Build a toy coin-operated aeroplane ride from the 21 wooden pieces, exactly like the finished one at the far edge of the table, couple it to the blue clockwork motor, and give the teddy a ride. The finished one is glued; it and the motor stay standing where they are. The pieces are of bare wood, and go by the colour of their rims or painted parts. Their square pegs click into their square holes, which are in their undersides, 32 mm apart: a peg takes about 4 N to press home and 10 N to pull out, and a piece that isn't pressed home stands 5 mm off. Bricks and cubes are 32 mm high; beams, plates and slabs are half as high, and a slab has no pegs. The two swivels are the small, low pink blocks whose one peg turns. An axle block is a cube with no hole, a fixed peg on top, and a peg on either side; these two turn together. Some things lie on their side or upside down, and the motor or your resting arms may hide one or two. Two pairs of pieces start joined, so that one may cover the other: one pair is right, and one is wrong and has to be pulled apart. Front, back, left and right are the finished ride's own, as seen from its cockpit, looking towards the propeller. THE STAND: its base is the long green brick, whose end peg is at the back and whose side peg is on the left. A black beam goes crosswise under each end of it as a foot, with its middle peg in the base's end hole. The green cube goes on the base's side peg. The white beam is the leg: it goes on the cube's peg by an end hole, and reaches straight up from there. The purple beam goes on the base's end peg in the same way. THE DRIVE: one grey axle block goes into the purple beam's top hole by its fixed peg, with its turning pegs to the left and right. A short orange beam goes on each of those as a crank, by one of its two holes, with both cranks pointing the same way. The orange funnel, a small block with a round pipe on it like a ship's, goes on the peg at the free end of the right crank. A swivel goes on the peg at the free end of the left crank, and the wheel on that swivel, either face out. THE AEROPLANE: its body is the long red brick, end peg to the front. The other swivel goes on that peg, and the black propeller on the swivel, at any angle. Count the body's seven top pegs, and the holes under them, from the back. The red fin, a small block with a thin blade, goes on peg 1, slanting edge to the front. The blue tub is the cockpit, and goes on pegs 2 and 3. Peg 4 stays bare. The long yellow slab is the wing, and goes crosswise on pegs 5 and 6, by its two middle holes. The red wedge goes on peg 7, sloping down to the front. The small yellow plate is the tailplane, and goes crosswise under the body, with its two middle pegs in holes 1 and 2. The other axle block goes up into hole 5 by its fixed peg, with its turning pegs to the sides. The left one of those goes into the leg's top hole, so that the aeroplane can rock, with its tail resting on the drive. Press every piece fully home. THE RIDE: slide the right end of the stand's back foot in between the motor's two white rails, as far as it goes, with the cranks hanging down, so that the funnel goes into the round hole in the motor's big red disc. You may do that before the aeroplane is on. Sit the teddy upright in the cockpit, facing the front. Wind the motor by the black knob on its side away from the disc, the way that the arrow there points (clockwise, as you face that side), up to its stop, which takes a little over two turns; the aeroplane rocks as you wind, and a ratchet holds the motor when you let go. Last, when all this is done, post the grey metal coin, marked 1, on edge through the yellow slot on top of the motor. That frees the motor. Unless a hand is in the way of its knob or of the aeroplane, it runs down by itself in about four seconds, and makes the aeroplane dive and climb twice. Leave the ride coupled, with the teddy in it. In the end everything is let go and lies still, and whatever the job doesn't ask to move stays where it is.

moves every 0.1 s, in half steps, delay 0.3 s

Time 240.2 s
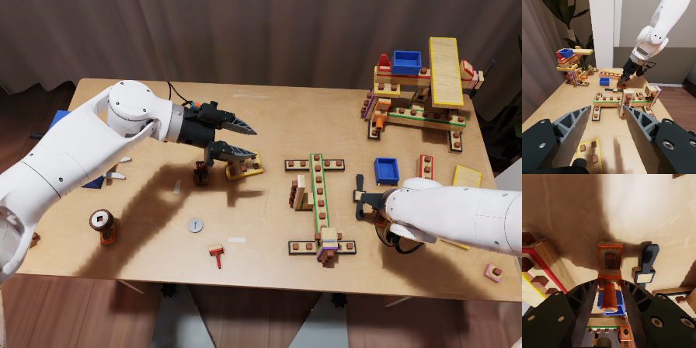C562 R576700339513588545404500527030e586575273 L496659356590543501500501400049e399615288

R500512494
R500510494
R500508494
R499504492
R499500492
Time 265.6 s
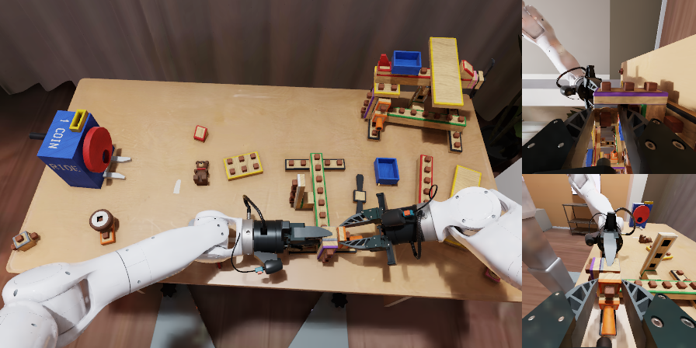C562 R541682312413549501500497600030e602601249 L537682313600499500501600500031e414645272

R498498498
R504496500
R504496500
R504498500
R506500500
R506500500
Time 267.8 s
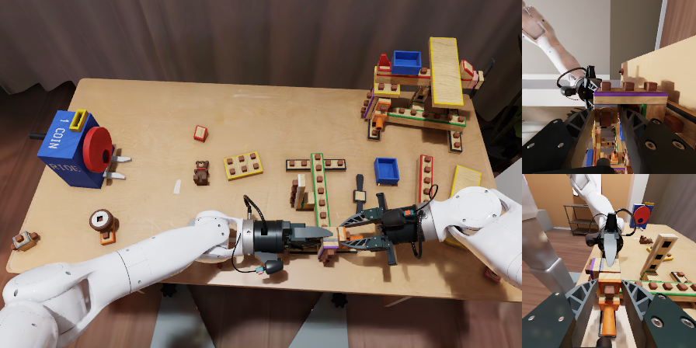C562 R541682312413549501499497600030e601602250 L537682313600499501501600501032e415645272

L504496498
L504496498
L504496498
hold
hold
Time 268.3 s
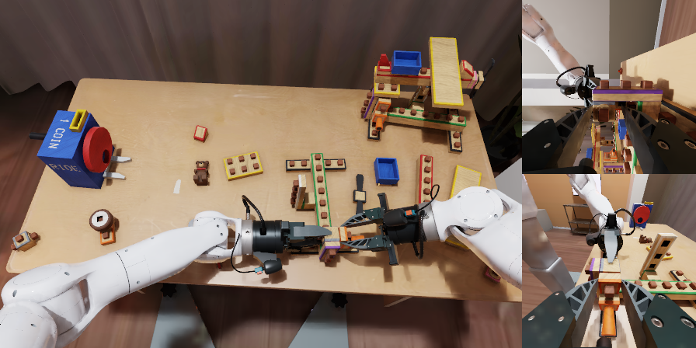C562 R542682312413549501499497600030e601602250 L536682313600500501500600500044e414645272

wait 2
L470500500
L440500501
L450506504
L452504500499498508515
L440498497499496514515
L430500502499494516508
L432496502500494520500
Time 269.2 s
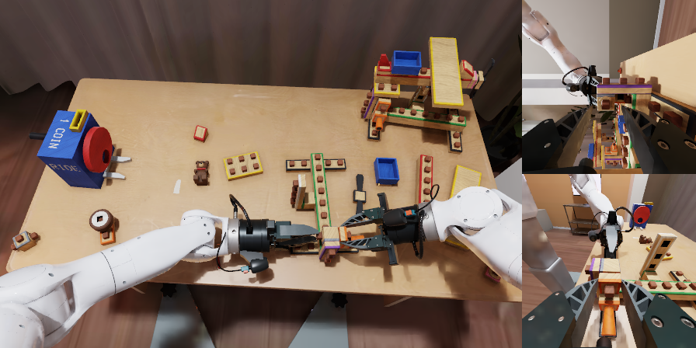C562 R541682312413549501499497600030e601602250 L529682313600500501500600501047e407643270

L428494502500494524500
L428492504500494524500
L430490506500492524500
L428488504502492526500
L430490504502494526500
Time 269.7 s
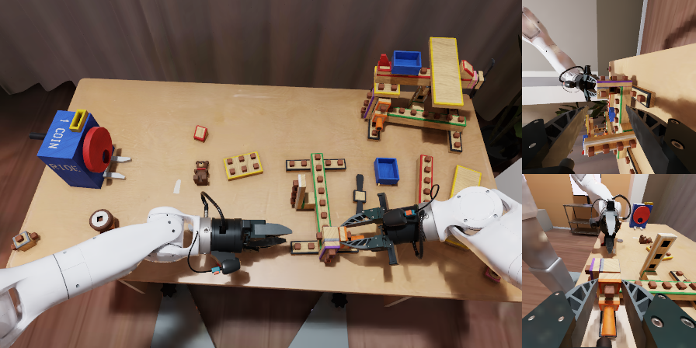C562 R541682312413549501499497600030e601602250 L512681313598518505482598500058e392635266

L430490506500494526500
L426490506500492526500
L430488506502492524500e461458469
L430492504502492526500e467458469
L428496500500492526500
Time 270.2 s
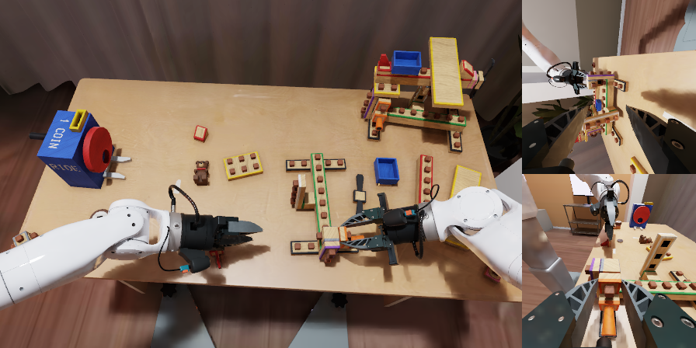C562 R541682312413549501499497600030e601602250 L493679314590543511457590497058e378621260

L430498502500494524500
L430498506500494526500
L426500504500492528500
L432500506500492524500
L430504506500492526500
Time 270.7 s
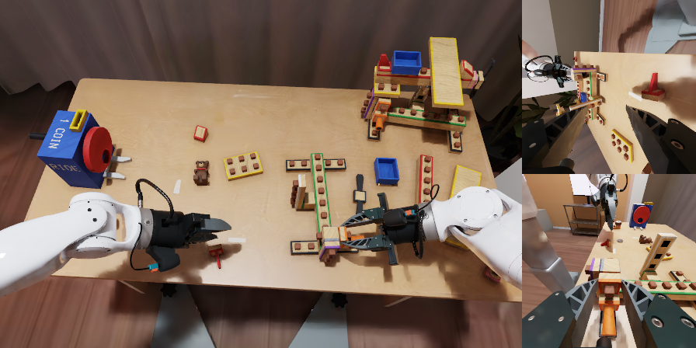C562 R541682312413549501499497600030e601602250 L477679314578560516440580495058e371611254

L426506504500494528500
L430504504502494524500
L430508504500492524500
L428514504500492528500
L432512506500492526500
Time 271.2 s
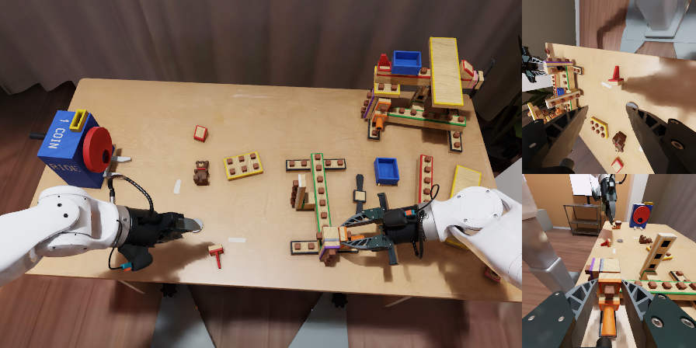C562 R541682312413549501499497600030e601602250 L458680315559578520422562491058e367602249

L432514504500494524500
L428516504500492526500
L428518502500492526500
L432518502500494524500
L428520502500494526500
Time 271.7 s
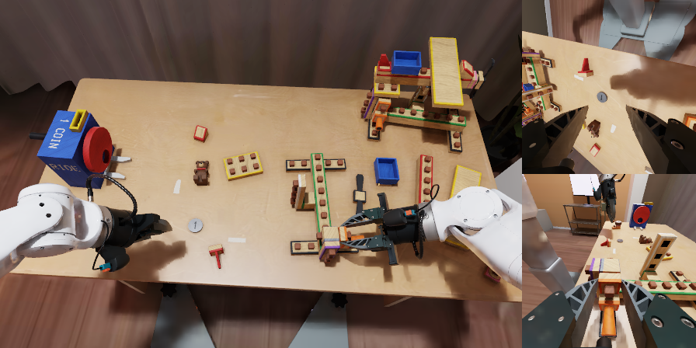C562 R541682312413549501499497600030e601602250 L442684316540589522411544486058e366598246

L428520502500492526500
L430522500500492526500
L434520499498492524500
L446518496497494518500
L458516497499496514500
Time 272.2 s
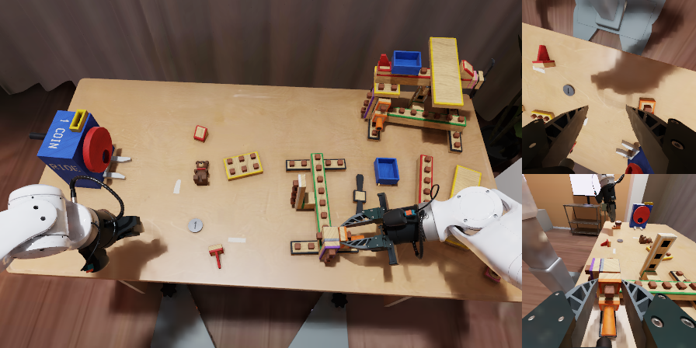C562 R541682312413549501499497600030e601602250 L422689317515596525404520480058e365596245

L474512496499496510500
L476510496499496508500
L478510498499498508500
L476510496499498508500
L482508497499498506500
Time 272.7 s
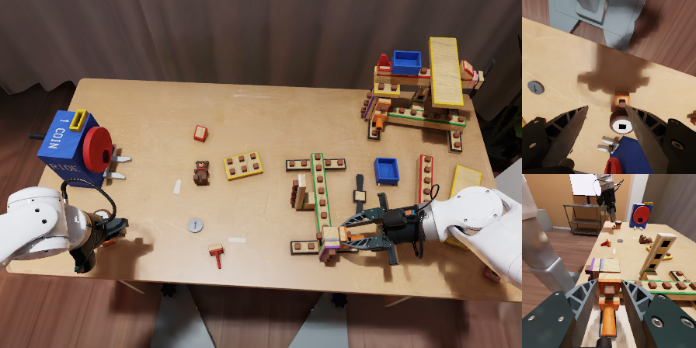C562 R541682312413549501499497600030e601602250 L413691317503597525403509477058e365597245

L482508496499496506500
L482508497499498506500
L484508495499498506500
L486508495
L492506497
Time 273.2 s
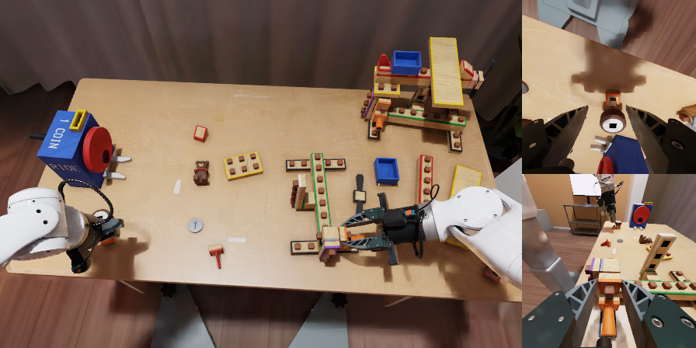C562 R541682312413549501499497600030e601602250 L408693317496597525403503475058e365597245

L496504496
L498502496
L498502496
L498502496
L498502496
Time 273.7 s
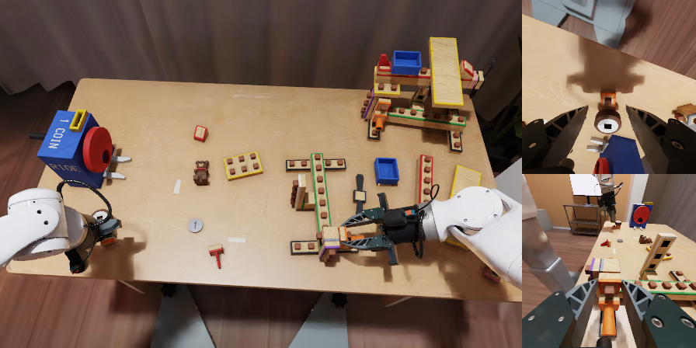C562 R541682312413549501499497600030e601602250 L407693317494597525403501475058e365597245

L498502496
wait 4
L499518506500500502500
L495534510
L497536510
L497528508
L499522506
L500520506
L499518506500500502500
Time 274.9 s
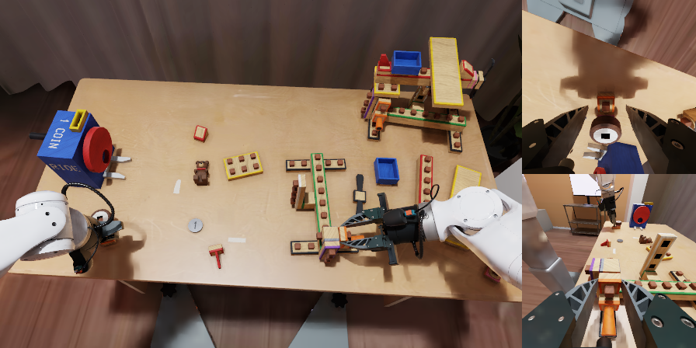C562 R541682312413549501499497600030e601602250 L405699318494597524403500475058e366600247

L500512504
L500512504
L498512504
L500514504
L500508504502500500460
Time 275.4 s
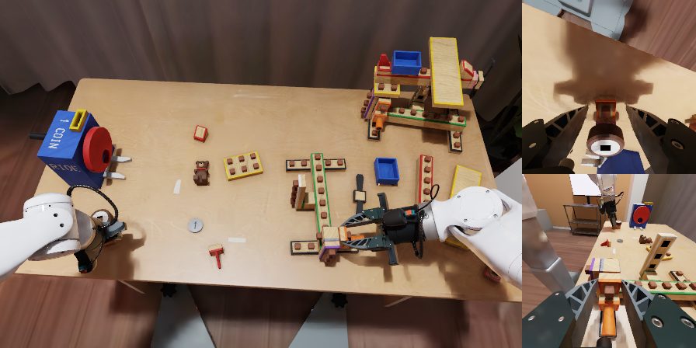C562 R541682312413549501499497600030e601602250 L405703319493597524403499475058e367603248

L500504502502500500460
L500502500500500500460
L500500500500500500469
L500500502500500500469
L500500502500500500469
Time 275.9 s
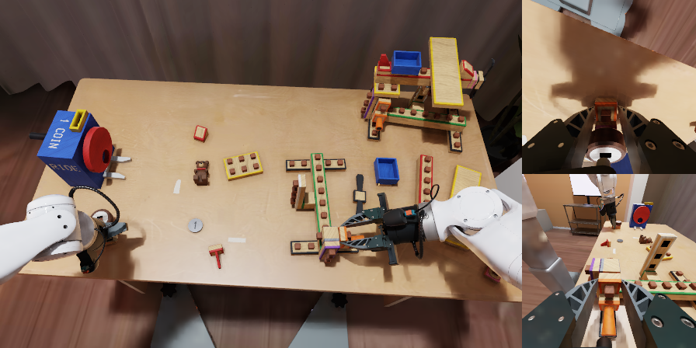C562 R541682312413549501499497600030e601602250 L405705320493597525403500475031e367603249

L500500500
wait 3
L502474500
L504448500498498500490
L529448506495492490490
L555462506489486483490
L571474504486484479490
L577476508486484477490
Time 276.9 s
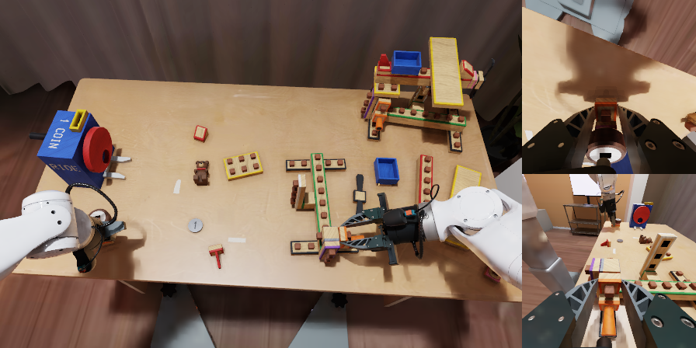C562 R541682312413549501499497600030e601602250 L407700318494597522404500473031e367602248

L549484506491488485490
L547484506491488487490
L560484501486484481490
L551484508493490485490
L549486506491488487490
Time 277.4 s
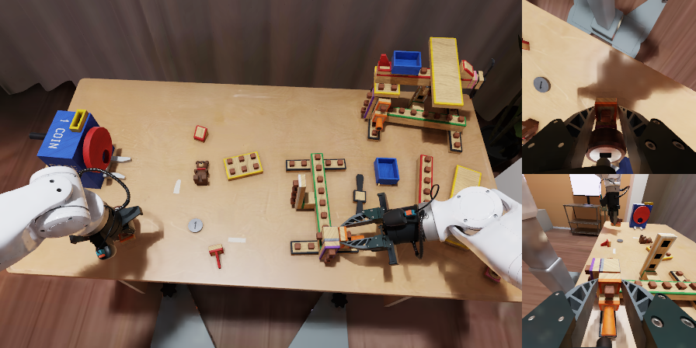C562 R541682312413549501499497600030e601602250 L422695317509599508410511458031e369606254

L562484501484482481490
L550486504491488485490
L547486504491488487490
L562484499486484481490
L548486502491490485490
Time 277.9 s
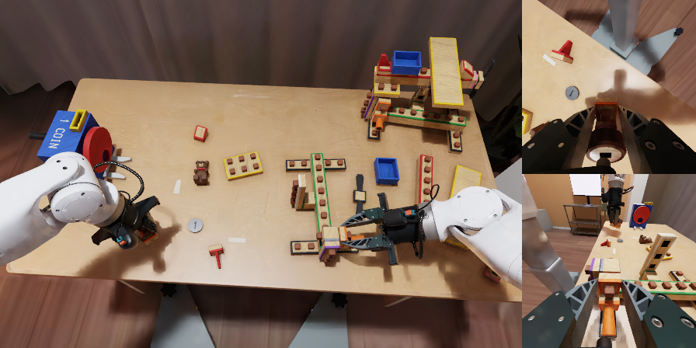C562 R541682312413549501499497600030e601602250 L436692316523597499418519446031e372609258

L548486502489488485490
L564484501484484481490
L548488502491490485490
L548490502491488485490
L562490499484482481490
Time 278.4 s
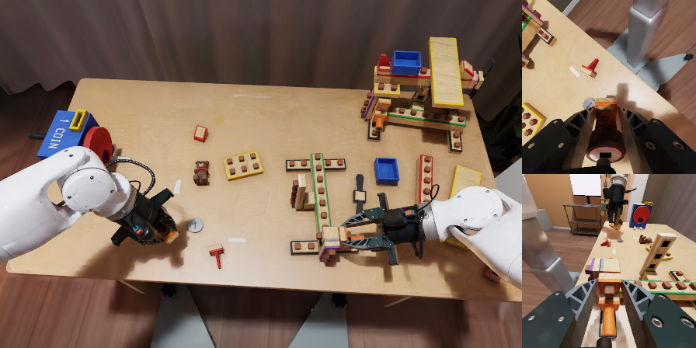C562 R541682312413549501499497600030e601602250 L449689315538592491428523434031e375613262

L550494498489490485490
L550494498489490485490
L564492497484484479490
L550494496489488485490
L548496496489488487490e516530501
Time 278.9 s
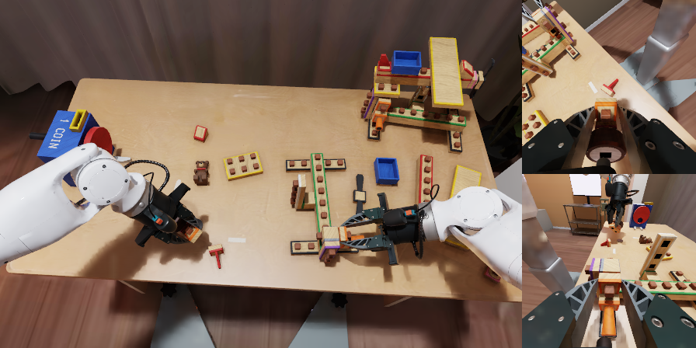C562 R541682312413549501499497600030e601602250 L464687315553584486441525423031e379618265

L564494499484482481490e522538500
L552498496487488483490
L548500496489488485490
L564496499484484479490
L550498492487490485490
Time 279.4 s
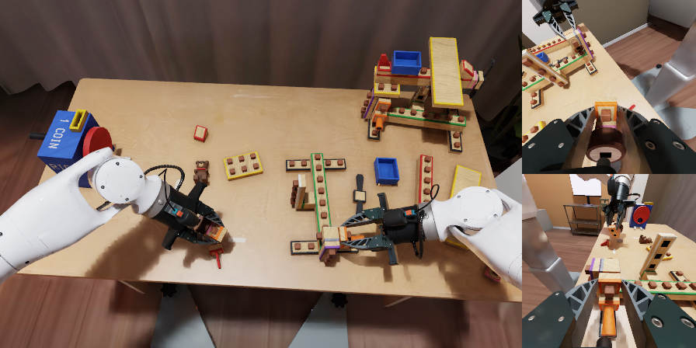C562 R541682312413549501499497600030e601602250 L478686314567573484455522414031e383624266

L548500496489488485490
L564498499484482479490
L550502492487488485490
L550502494487488487490
L564496499484484481490
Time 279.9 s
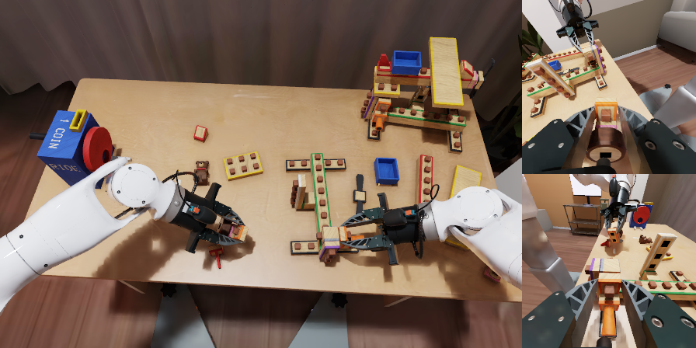C562 R541682312413549501499497600030e601602250 L492685313580559486470517406031e388631266

L550498494489490485490
L548500494487488485490
L560498499484484479490
L551500492487490485490
L542500495489490487490
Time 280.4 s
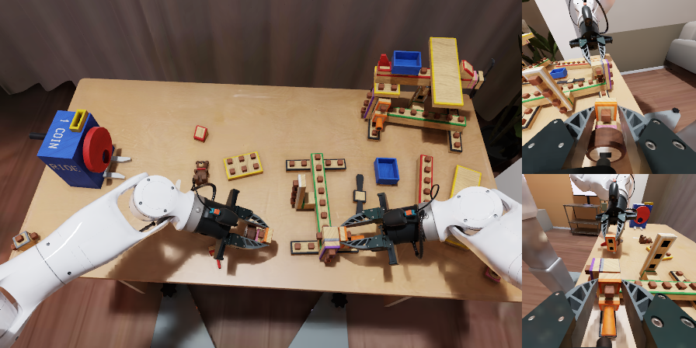C562 R541682312413549501499497600030e601602250 L505684313588546490483510402031e394638265

L542496501491488487490
L540500495489490487490
L534498495491492489490
L520500498496496494490
L516498499498496496490
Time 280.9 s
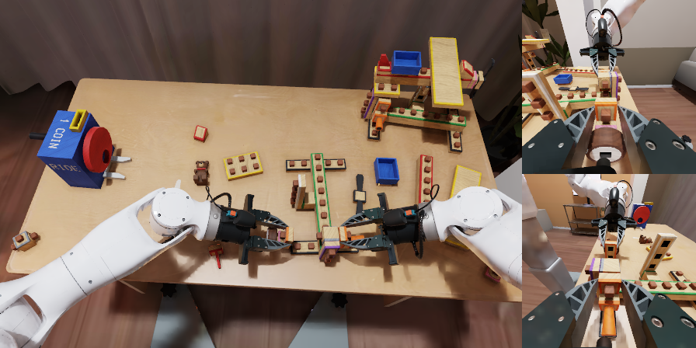C562 R541682312413549501499497600030e601602250 L516684312594534494493502400031e399643263

L516496501496496494490e515514489
L518496497496496494490e517516487
L516498499496496494490
L516500499496496494490
L516498501496496494490
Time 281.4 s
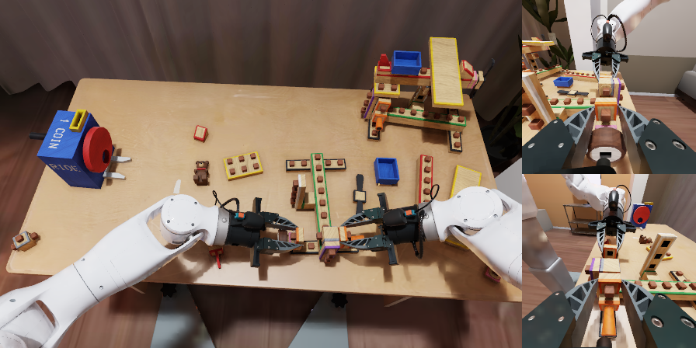C562 R541682312413549501499497600030e601602250 L521684312596529497497497400031e403647261

L512498499
L506496500
hold
hold
hold
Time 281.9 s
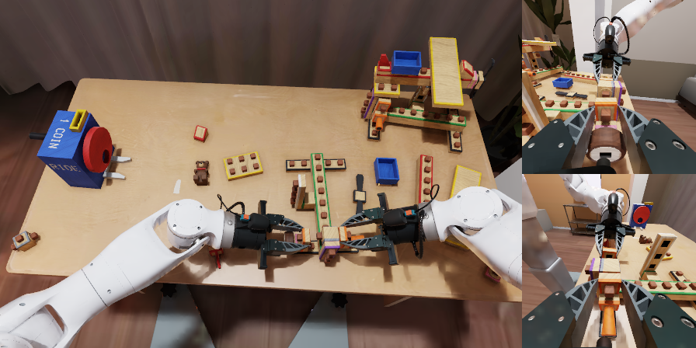C562 R541682312413549501499497600030e601602250 L524684311597526498500494400031e406649260

L506496501504498498490
L510494503508498497490
L514494501510498497490
L514492501510498497490
L510496497506500498490
L504498498
hold
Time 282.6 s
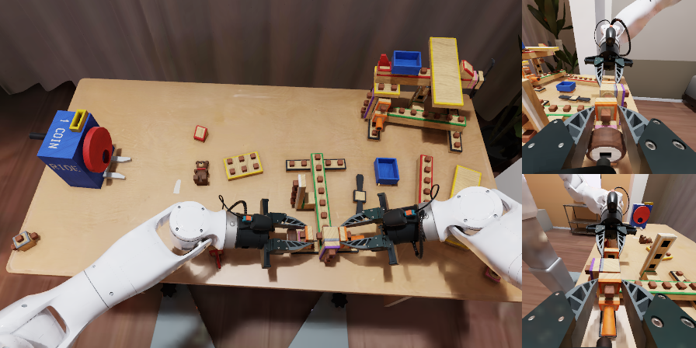C562 R541682312413549501499497600030e601602250 L526683312597524502502500400031e406649259

hold
hold
L502502498
L502504496502500502490
L502504498
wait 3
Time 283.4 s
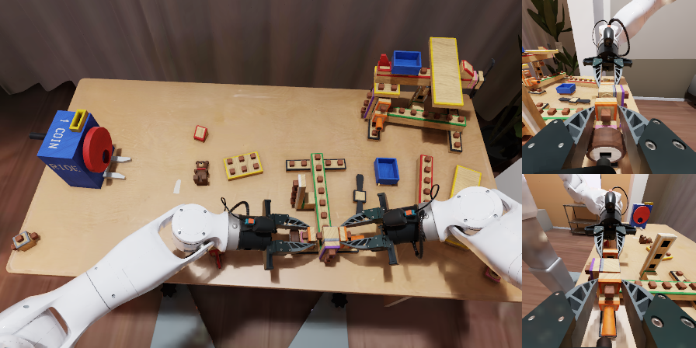C562 R541682312413549501499497600030e601602250 L527683312597524502502502400031e407650259

L500500500
L502500502
L506500501
L508498501
L510498501
L510498501
L508498501
L506496501
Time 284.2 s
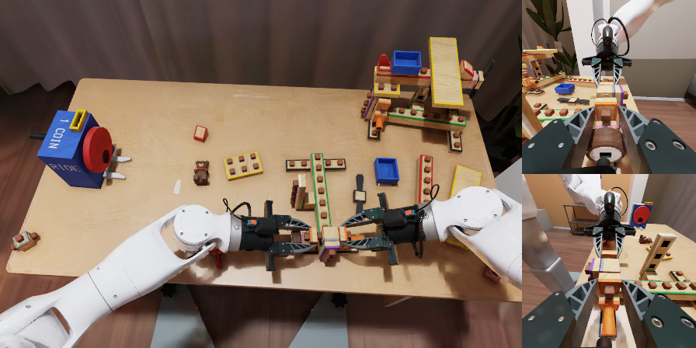C562 R542682312413549501499497600030e601601250 L528684312597524502502502400031e407650259

R496498498 L504496500
R496498498 L504496500
R496498498 L504496500
R496498498 L504496500
R496498498 L504496500
R496498498 L504496500
L504496500
L504496500
R496498498 L504496500
R496498498 L504496500
L504496500
L498496498
L492496499498502500490
L492498501496502502490
L494498502
L498496502
L498496502
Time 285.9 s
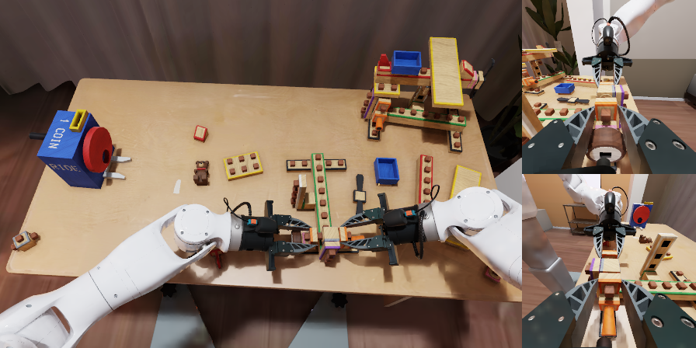C562 R541682311413549501499497600030e602601249 L528684311597524502501501400031e407650259

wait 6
L500498500502500496490
L498498500503500494490
L502502500
L506502498
L510500497
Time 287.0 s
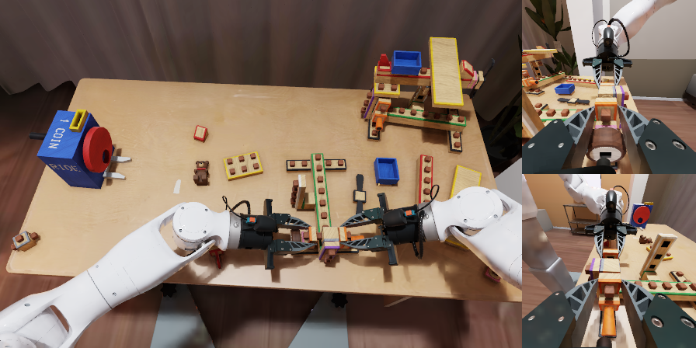C562 R541682312413549501499497600030e602601249 L527683312597523502501502400031e407650260

L512500497
L508500499
L506500498
L506498498
L506498498
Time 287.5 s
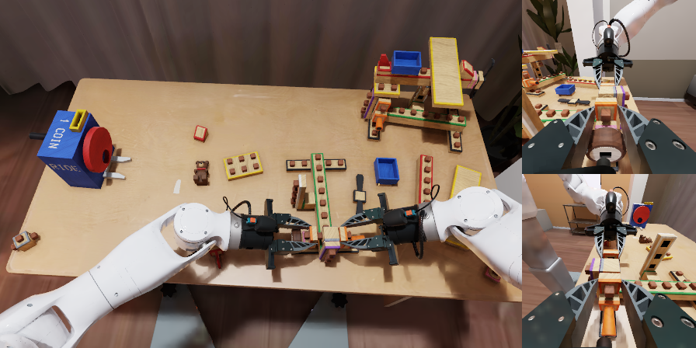C562 R542682312413549501499497600030e602601249 L528683312597523502501502400031e408650259

L506498498
L506498498
L506498498
L504498498
L504498498
L504498498
L504498498
L504498498
L504498498
L498498498
L492500497500500502490
L496498494
L501498494
L502498496
L502498498
hold
L502498500
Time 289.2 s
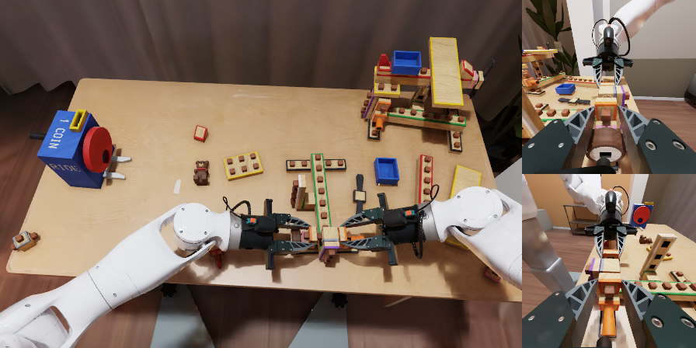C562 R541682311413549501499497600030e602601249 L528683312597524502502502400031e407650259

L502498502
L504500502
hold
L502502500
L502502500
L504502498
L504502496
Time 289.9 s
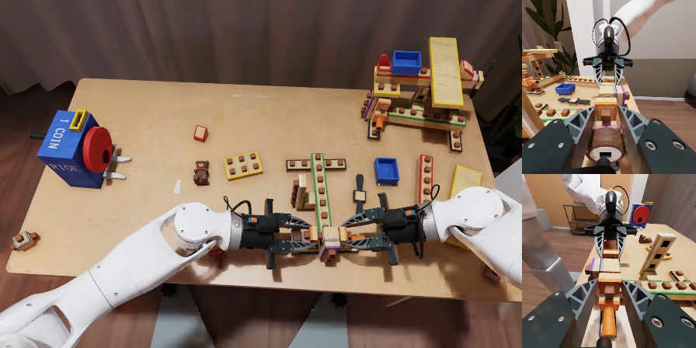C562 R542682312413549501499497600030e602601249 L528683312597524502502502400031e408650260

L503502494
L503500494
L503498492
L503496492
L503494492
L505494494
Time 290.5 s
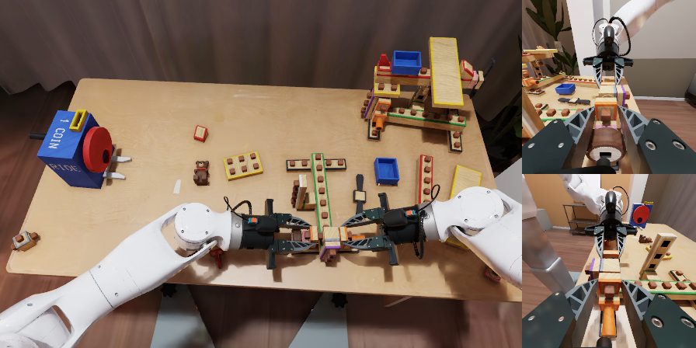C562 R542682312413549501499497600030e602601249 L528683312597524502502502400031e408650260

L505492494
L508496495
L510500497
L510498497
L508498497
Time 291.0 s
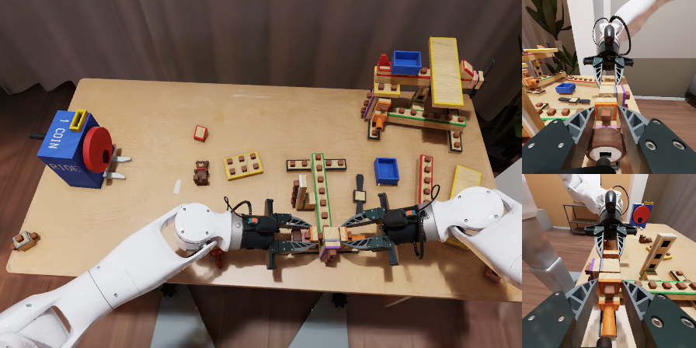C562 R542682312413549501499497600030e602601249 L528683312597525503502502400031e408650260

L506496496
R496500500 L506496496
R496498500 L506496496
R496498500 L506496496
R496500500 L506496496
R496498500 L506496496
R496498500 L506496496
R496498500 L506496496
R496498500 L506496496
R496498500 L506496496
R496498500 L506496496
R496500500 L500498496
R496498500 L494498497
R496498500 L490498495
L486498495
L484500495
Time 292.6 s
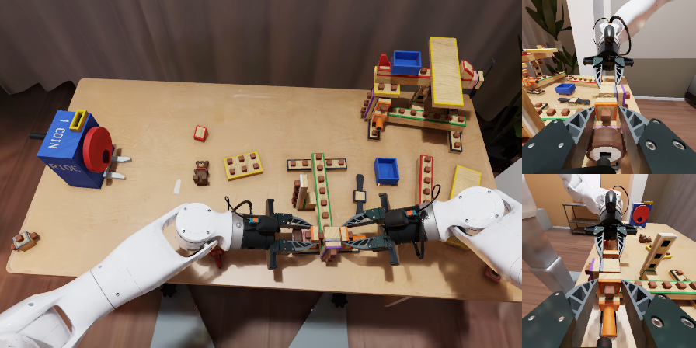C562 R542682312413549501499497600030e602601249 L528683312597524502502502400031e408650260

L482502499
L488502499
L494502500
hold
hold
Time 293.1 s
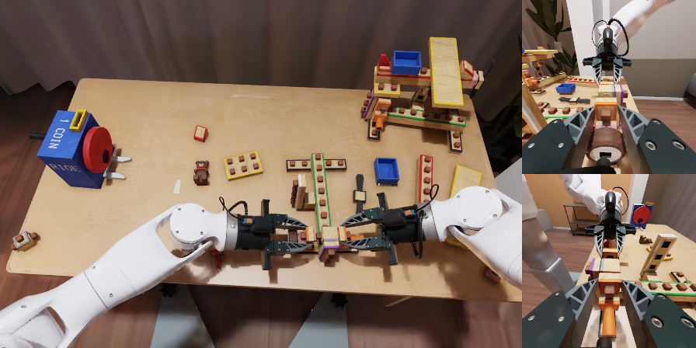C562 R541681312413549501499497600030e601601250 L526683312597524502501502400031e406649259

L500502500500500498490
L504502500
L504504500
hold
hold
hold
